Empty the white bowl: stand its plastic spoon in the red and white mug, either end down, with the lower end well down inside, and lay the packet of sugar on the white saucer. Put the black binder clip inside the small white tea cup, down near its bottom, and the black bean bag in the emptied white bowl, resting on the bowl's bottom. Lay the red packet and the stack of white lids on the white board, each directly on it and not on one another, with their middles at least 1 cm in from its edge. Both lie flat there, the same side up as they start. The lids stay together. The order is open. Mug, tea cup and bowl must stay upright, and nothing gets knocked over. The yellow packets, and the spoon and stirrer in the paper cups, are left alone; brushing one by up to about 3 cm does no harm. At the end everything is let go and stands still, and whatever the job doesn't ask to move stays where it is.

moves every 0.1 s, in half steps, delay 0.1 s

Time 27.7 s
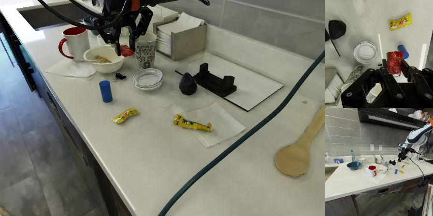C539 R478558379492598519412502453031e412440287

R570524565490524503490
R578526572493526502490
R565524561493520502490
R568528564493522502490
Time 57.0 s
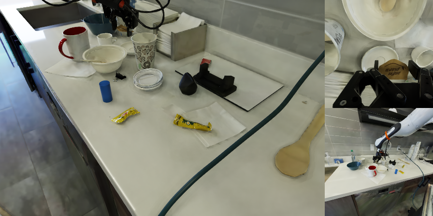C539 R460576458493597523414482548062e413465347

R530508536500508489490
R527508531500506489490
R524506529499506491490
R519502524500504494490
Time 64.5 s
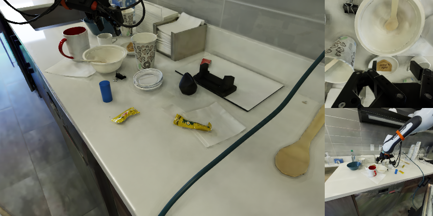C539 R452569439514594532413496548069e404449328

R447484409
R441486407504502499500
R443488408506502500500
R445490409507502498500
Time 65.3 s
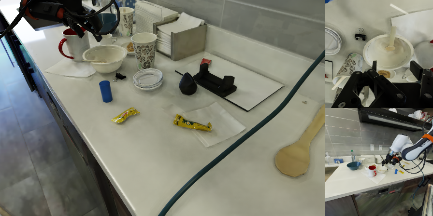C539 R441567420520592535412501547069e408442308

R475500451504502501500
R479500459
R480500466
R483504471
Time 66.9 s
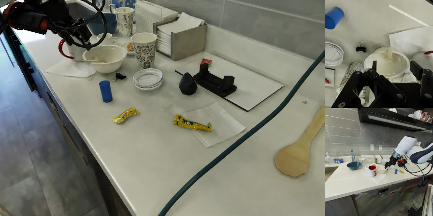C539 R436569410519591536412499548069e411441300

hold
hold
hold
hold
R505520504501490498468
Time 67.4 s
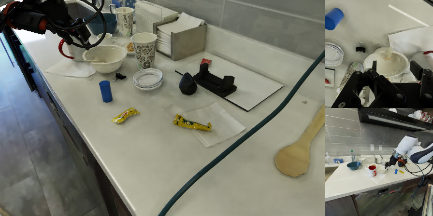C539 R436569410519591537412499548069e411441300

R506540506501480498468
R509540505499480497471
R513550505499486497481
R510548508499490497491
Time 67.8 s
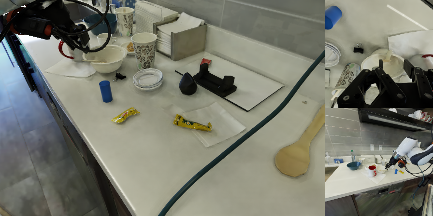C539 R436573410516591539409499542036e411442304

R507546509499494497500
R510544508
R512538508
R512528508
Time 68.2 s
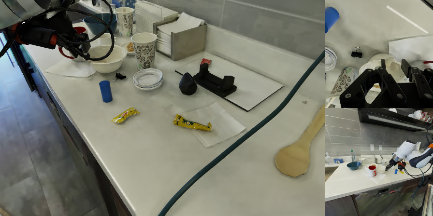C539 R435578410515591539408498540036e409443310

R514524509
R513522511
R515522512
R515522512
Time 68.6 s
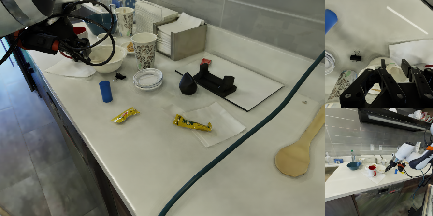C539 R435581410515591539408498540036e408443313

R515518512
R515512512
R515508512
R514504514
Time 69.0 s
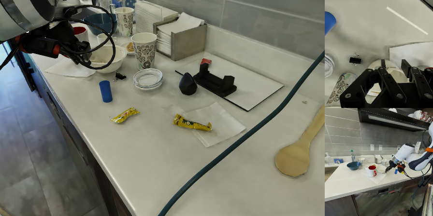C539 R435583410515591538408498540036e407444315

R514502514
R514502514
R512504513
R509504510
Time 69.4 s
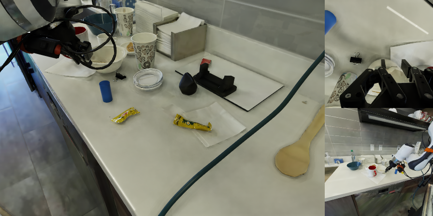C539 R436583410516591539408499540036e407444316

R504502508
hold
hold
hold
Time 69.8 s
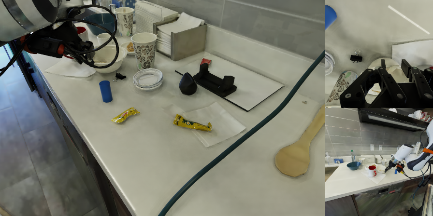C539 R437584412516591539408500539036e406445318

hold
hold
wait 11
R499500496500498500464
R499502496500498500464
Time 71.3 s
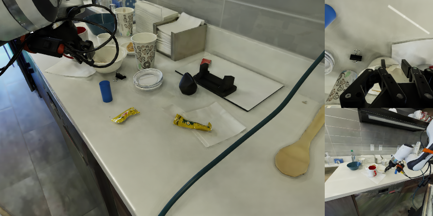C539 R437583412516591539408500539035e406445318

R499502496500498500468
R499502496500500500478
R499500497500500500487
R499500497500500500488
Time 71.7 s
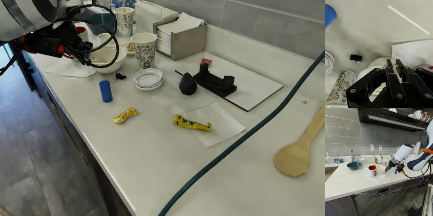C539 R437583412516591539408500539012e406445318

R496500499500500500488
R496500501500498500488
hold
hold
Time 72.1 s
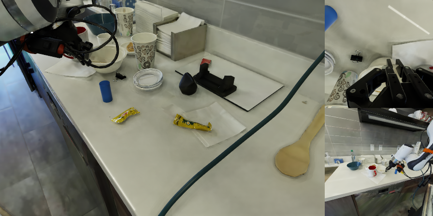C539 R437583411516591539408500539012e406445317

hold
hold
hold
hold
hold
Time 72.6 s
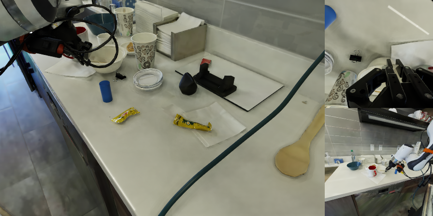C539 R436583411516591539408500538012e406445317

R504500499
R504500499
R504500499
hold
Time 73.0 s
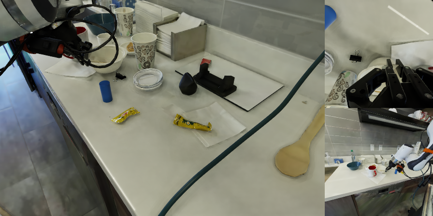C539 R436583411516591539408500539012e407445317

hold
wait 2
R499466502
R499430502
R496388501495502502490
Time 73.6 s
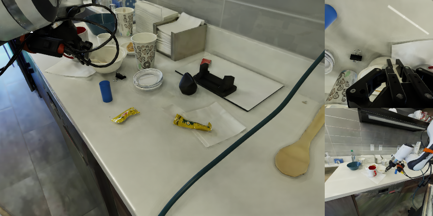C539 R437582412516591539408500538012e407444315

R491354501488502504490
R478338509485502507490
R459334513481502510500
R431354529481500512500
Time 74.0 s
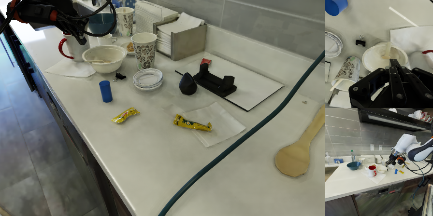C539 R437560414516593534408501539001e412441297

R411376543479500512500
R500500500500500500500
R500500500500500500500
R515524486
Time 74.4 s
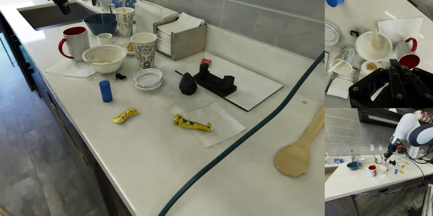C539 R431547417513594532408500538001e414441288

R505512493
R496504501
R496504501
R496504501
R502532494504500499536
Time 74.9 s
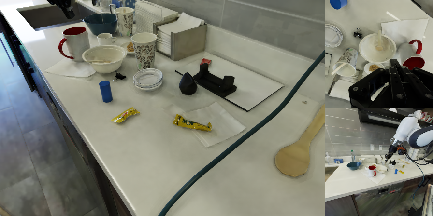C539 R432548416514594532408500539001e414441288

R510562489509500499536
R511564487507502498533
R517578483507504498523
R517578487510504497514
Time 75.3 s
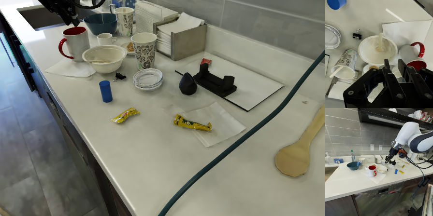C539 R433554414514593535407500537027e414441289

R519580490510504497505
R515566493507506498500
R512558496505506498500
R511550500504506499500
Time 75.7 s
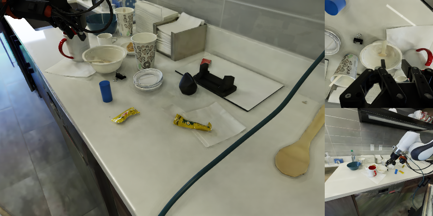C539 R435564411515590540407499537037e412441295

R508544501504506499500
R508542501503506499500
R506536502
R505530504
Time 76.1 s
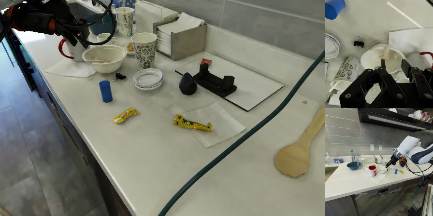C539 R436568411516589542407500537037e411441299

R504526506
R504526506
R506528506
R506526506502504501500
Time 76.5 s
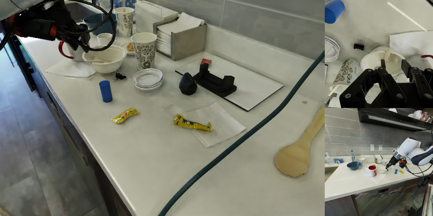C539 R436572410516589542407500537037e411441303

R506520508
R507514511
R506510513
R506506513
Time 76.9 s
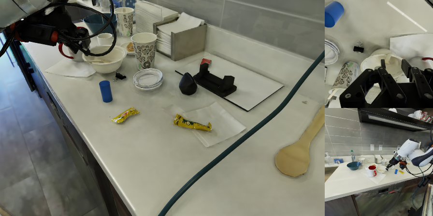C539 R436573409516589543407499537037e411442305

R508506513
R506506513
R505506510
R502504507
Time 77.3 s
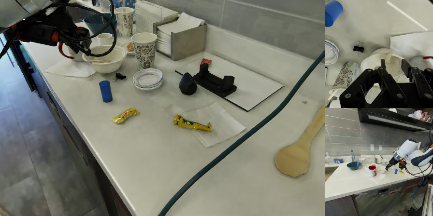C539 R437574411517589542408499538037e410442306

hold
hold
hold
R501496498
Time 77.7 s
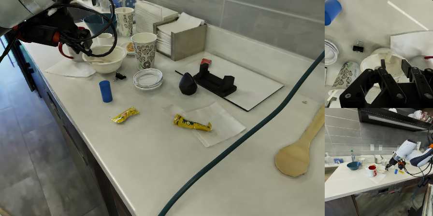C539 R437574412517589542408499539037e410442308

R499498497
R499498497
R499498497
R499498497
R499498497
R499498497
R499498497
R499498497
R499498497
R499498497
R499498496
R499498496
R499500496
R499502496
R499502496
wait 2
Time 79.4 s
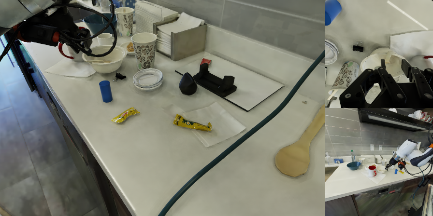C539 R437574411517589542408499539037e410442307

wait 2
R503516499
R503528499
R504538499
R504540506
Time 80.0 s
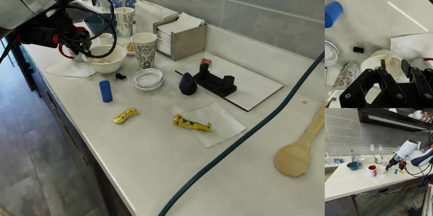C539 R436575410517589542407500537037e411442308

R508538513
R505530521
R502526524
R501526526
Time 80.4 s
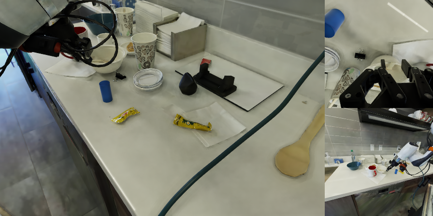C539 R437580408516589542407499538037e411443312

R501526526
R502528524
R502524524
R502520524
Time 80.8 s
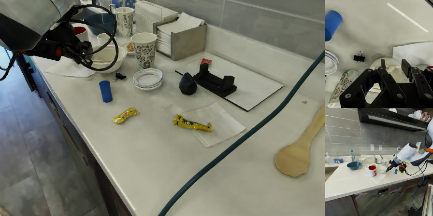C539 R437582408516589542408499538037e409445316

R502514524
R502510524e489512532
R503506522e495510526
R502506520e500508519
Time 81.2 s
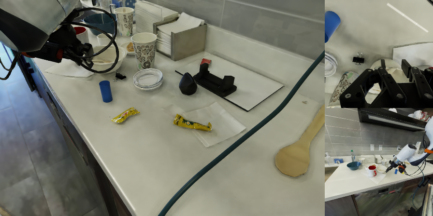C539 R437583410516589542408498539037e406446320

R498510506e511506512
R499508496e521504505
R505502491e532502501
R509496493e535500497
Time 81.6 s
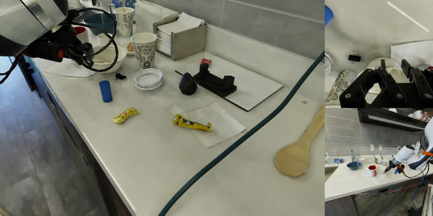C539 R436584412517589542408499538037e403446322

R506496496e535500497
R500496500e535502497
R493496502e532502499
R491496501e535502497
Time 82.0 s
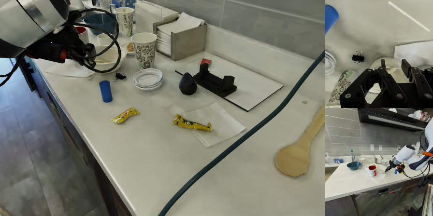C539 R438584411517589542408500538037e403446322

R496496501e535502497
Re534502499
Re534502499
Re534502501
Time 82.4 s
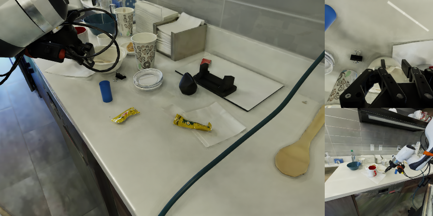C539 R437584411517589543408499538037e403446322

Re533504503
Re532504505
Re532504505
Re532504505
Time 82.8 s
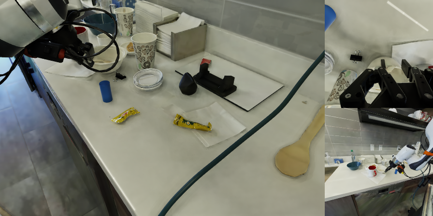C539 R437584411516589543408499538037e403446321

Re532504505
Re530504504
R499500502500502500464
R499500502500500500464
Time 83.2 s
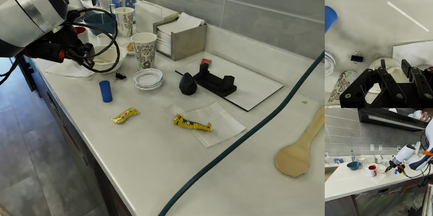C539 R437584411517589542408499539034e403446321

R499500502500500500467
R499500502500500500477
R501498503501500498487
R501498503501500498490
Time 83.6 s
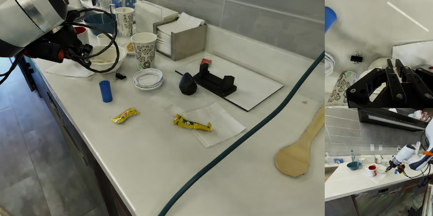C539 R437584411517589542408499539011e403446321

R501498503501500498490
R501500503500500500490
hold
hold
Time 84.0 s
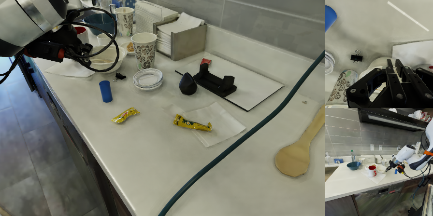C539 R437584411517589542408499538011e403446321

hold
hold
hold
hold
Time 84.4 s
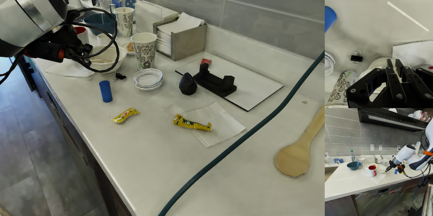C539 R437584411517589542408499539011e403446321

hold
hold
hold
hold
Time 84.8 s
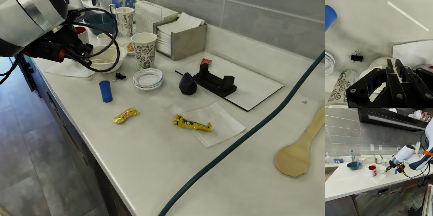C539 R437584411517589542408499539011e404446320

hold
R498464499
R498430499
R493382502492500504490
R485348499488498509490
R464332500482494515490
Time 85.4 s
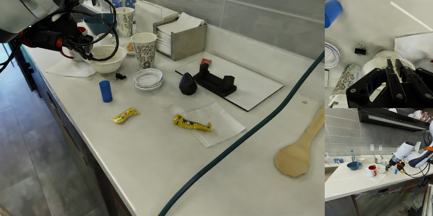C539 R440573413520590538409503542011e410443308

R445330500481492519490
R418352511478492520490
R398374525477492517490
R390418535478492515490
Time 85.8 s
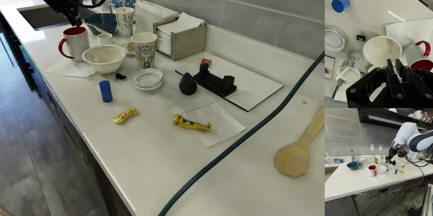C539 R432548415513595529409499542011e420442289

R396452544480492510490
R413480543481494506490
R438496538484494503490
R453506537487496500490
